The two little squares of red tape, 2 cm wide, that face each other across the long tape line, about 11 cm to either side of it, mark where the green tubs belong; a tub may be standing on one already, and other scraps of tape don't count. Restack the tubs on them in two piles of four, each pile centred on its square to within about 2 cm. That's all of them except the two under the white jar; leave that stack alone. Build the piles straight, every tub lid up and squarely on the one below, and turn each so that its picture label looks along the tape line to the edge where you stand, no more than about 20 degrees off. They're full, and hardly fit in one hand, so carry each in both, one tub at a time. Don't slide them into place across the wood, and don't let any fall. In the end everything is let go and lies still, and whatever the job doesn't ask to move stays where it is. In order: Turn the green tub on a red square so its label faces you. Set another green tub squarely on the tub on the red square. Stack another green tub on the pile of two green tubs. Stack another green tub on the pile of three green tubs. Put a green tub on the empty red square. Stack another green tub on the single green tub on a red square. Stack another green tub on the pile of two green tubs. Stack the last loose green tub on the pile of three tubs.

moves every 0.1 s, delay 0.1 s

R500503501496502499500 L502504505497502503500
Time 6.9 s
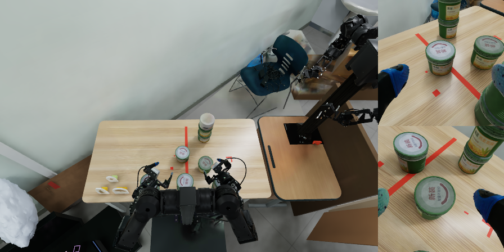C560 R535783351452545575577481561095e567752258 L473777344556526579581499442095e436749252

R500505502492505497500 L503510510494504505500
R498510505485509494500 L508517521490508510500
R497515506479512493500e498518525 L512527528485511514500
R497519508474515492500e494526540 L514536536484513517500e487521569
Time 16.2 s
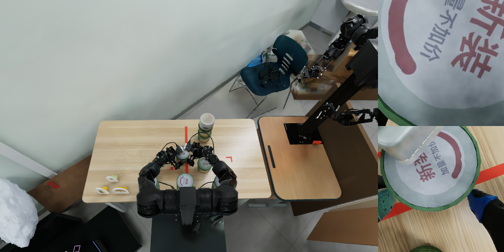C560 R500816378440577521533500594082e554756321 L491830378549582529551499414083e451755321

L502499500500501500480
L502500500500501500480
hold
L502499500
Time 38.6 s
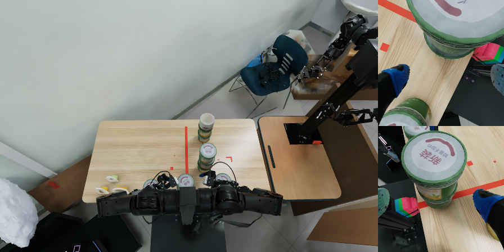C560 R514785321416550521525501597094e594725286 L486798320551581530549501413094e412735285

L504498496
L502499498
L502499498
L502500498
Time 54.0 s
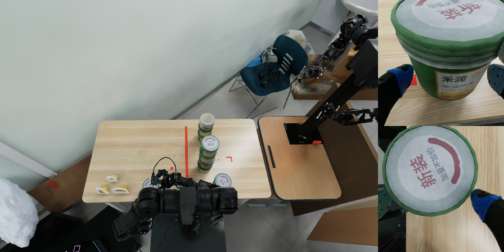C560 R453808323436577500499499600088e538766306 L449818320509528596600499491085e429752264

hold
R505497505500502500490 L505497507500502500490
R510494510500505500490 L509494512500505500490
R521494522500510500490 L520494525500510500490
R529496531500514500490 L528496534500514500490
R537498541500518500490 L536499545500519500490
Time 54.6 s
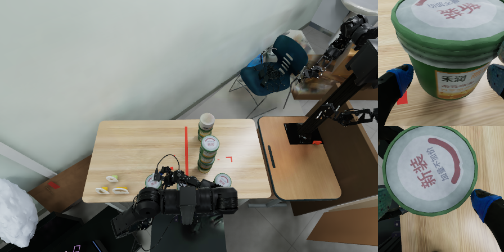C560 R459806330436576507509499600088e542766306 L454817328518527595598499481085e427752268

R540500545500521500490 L539500550500521500490
R540502545500521501490 L539502551500521501490
R537504543500519500490 L536504548501520501490
R529509532500515500490 L529509537500515501490
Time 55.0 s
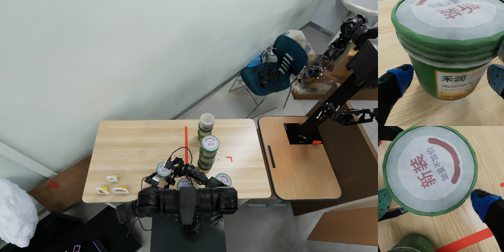C560 R473806349440576524537499593088e550765306 L468817348545527585589499454085e427756280

R522512523500510499490 L520512527500511501490
R512516512500505499490 L511516514500505501490
R505519504 L504519506
R501519499 L500518500
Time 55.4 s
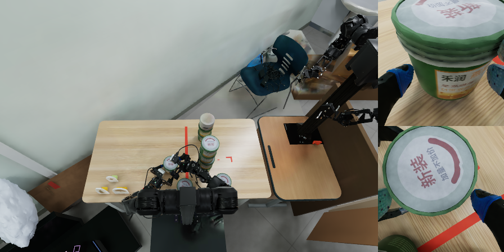C560 R481812358443576533549499587088e551765306 L476822358556526579582499443085e434761290

R500516499 L499517499
R500509499500500499514 L499510499499500501514
R501505499500500499507 L499505499499500501511
R500503498500499499505 L500504498498500502509
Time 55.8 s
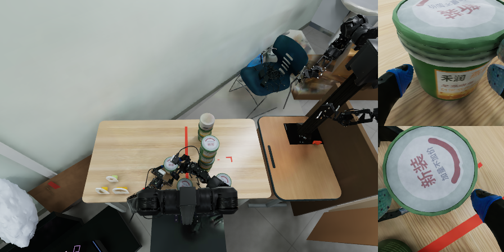C560 R480815358443575533550500587091e551765306 L475824358555524580582499443089e438763292

R501504498 L501508494497501503500
R501503498 L501509493497502502500
R501503498 L500511492496502503500
R501503498 L500508494497502503500
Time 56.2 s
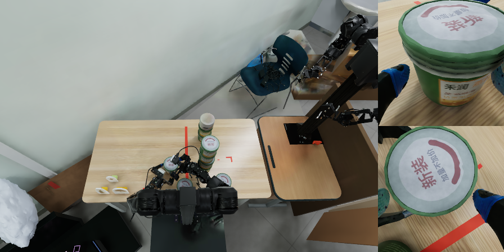C560 R480814358443575533550500587093e551765306 L475824359555524580583499444094e438763293

R500502498 L502505495
R501502498 L501503497
L501501498
hold
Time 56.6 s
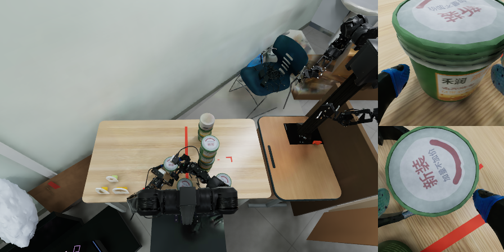C560 R480815358443575533549500587093e551765305 L476825358555526579582500443094e438763292

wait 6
R504496497 L496499495
R509491494 L491497489
R514481484502503502500 L486488481499500500500
R517472476504506504500 L485480477497501499500
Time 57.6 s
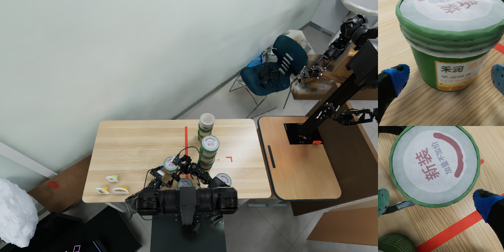C560 R483813355443576533549499587094e554765303 L473824355556527578582500442094e434761290

R524465465508509507500 L491469475496503499500
R531459461512510509500 L498462475495505500500
R539459459513510510500 L511460477495508500500
R542459462514510510500 L519462479495510501500
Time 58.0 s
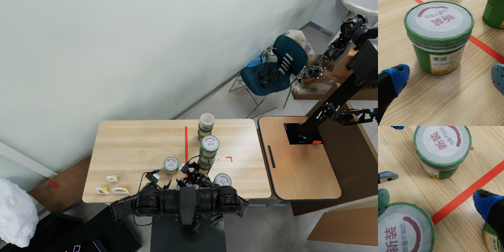C560 R495800342442566548560495580094e570759287 L470813344560534573578497437094e421750283

R547464463514511510500 L531466482495512502500
R548467463514512510500 L538470484496514503500
R550474461512515509500e527435477 L546473485497516503500
R549478460510517510500e514446483 L548474489498516504500
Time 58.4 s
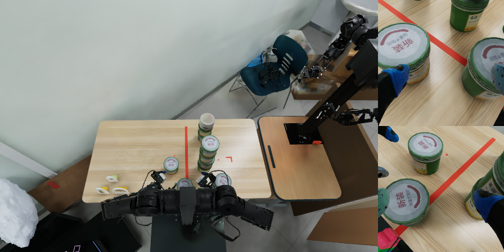C560 R514785329444544570575490566094e587738272 L482802336569543558566495425094e415742283

R550487460509520510500 L553475489498516505500
R551495459508521508500 L558475488499517505500e515524509
R546504463505521506500 L560475488499518504500e523531513
R541510468503521504500 L558475491500517504500
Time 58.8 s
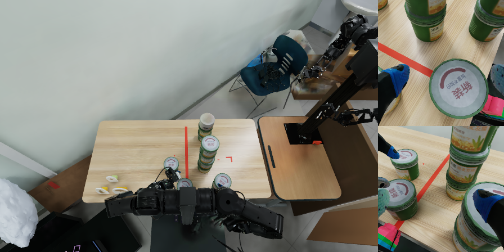C560 R534779315461525588591497541094e589723264 L503795330575554538547496412094e419747287

R535520480501519502500 L556476492501517504500
R530528488500518500500 L556478489500517504500
R526533499500517500500 L554480489500516504500
R522537505500516499500 L553480490501516504500
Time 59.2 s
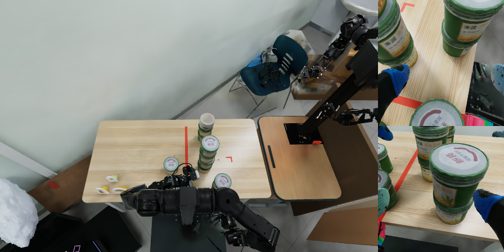C560 R548790307488525596599501512094e581727253 L528786326578561517522498402094e435759299

R516529507500511499500 L539487493501512504500
R510521506500507499500 L528490496501508502500e533508511
R505510504500503499500 L512497499500504502500e517505501
R501503502 L506497500
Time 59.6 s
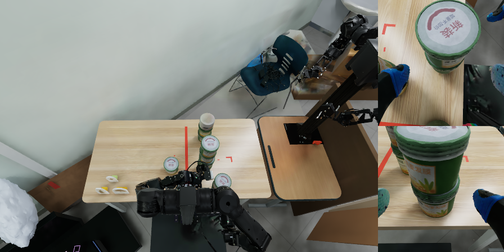C560 R553798309498525597600500502094e576734251 L539782324576564507509500400094e447763307

L501499501
hold
hold
L501499501
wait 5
R500502507 L506504500
R500504515 L511509501
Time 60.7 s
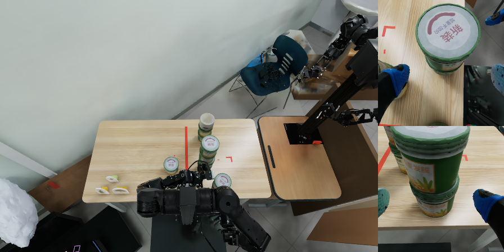C560 R553799310499526597600500501094e575736251 L540782325576564507510500400094e450764307

R500506524 L518517500
R500506531 L522523500
R500504527 L519520498
R500502520 L513515499e514505492
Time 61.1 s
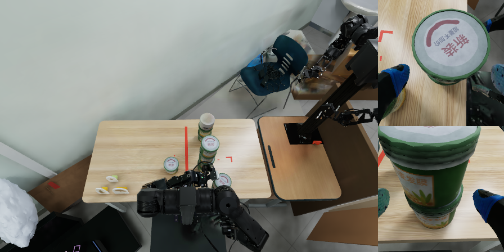C560 R553802319499526597600500501094e575739254 L547788326577564507510500400094e455765307

R500501509501500500467 L506508499500500500472e508504493
R500500503501500500467 L502503500499499500472
R501500500500500500480 L500501500500500500478
R501500500500500500480 L500501500500500500478
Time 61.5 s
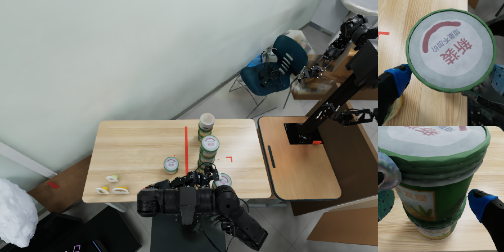C560 R552802323499525597600500501082e576740255 L550791325577564507509500400089e458766306

R501500500500500500480 L499501500500500500478
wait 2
R501492501 L500493500
R501485500 L500485500
R501479501 L499481500
R503475503503501499490 L501477502
R502483504503501499490e501490495 L501485502
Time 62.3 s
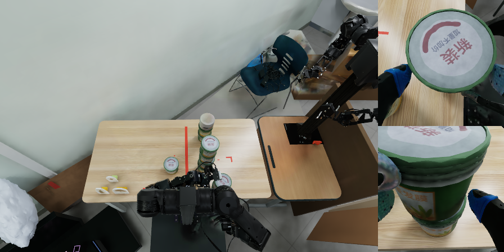C560 R552799322498528596600501501082e577737255 L549787325576565506510498400089e459766306

R502490503e498496495 L500493502
R502495502 L500497501
R502494503 L500497502
R502494503 L500497501
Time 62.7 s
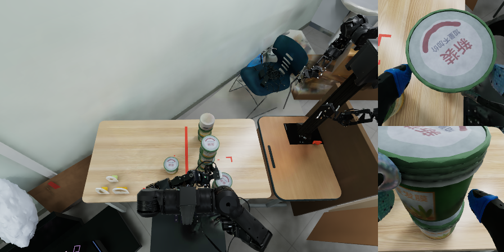C560 R552796322499528596600501501082e578735254 L549785325576564507510499400089e459766307

R502494503 L500497501
R501496503 L500498501
R501497502
R501497501
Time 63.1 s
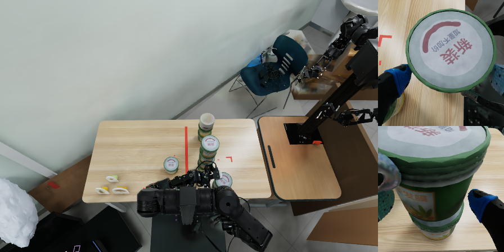C560 R552796322499527596600501501082e578735253 L549784325576564507509499400089e459766307

R501498501
R501498501
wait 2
R494497502500498500490 L492498502499498501490
R487494504500496500490 L485495503499496501490
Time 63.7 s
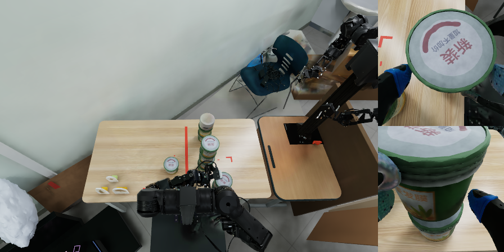C560 R552795322499526597600500501082e578736254 L549783325577564507509500400089e458766306

R470496507499492500490 L469497505499492500490
R458500509499488500490 L457500508500488500490
R446502514499485501490e489519503 L444503511500484501490
R440503517500483500490e485524504 L438503514500483501490
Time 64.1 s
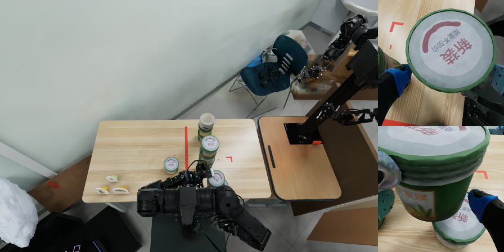C560 R539794325487526596599500514082e577739255 L536782327575564516522499403089e447764302

R438504523499482501490 L436503519500482501490
R439503528499482501490 L437503523500482500490
R441500533500482500490 L440502528501482500490
R443500536500483500490e480533527 L442501531501483501490e469473479
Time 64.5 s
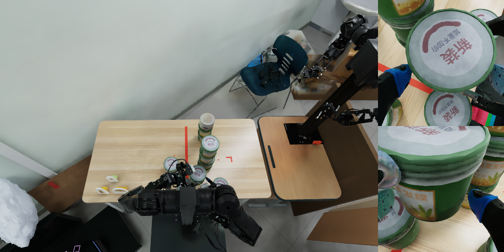C560 R515795333463526589592500538082e572750261 L511783335569564534546498411089e428757291

R445498539500482500490e477532532 L444500535501482501490e477476484
R446498540500482500490 L445500536500482501490
R450499540501483499490 L450501535500483501490
R453500538501483499490 L453503534500483501490
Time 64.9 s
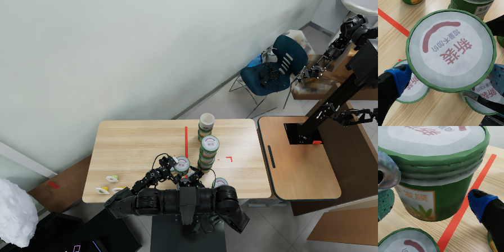C560 R493794348442526578580501559082e563762273 L489783348558564550566499425089e419747285

R464507529500487499490 L464508525500487501490
R473511521500490499490 L473512518500490500490
R485516510500494498490 L485517509499494500490
R493517504500497498490 L494518503
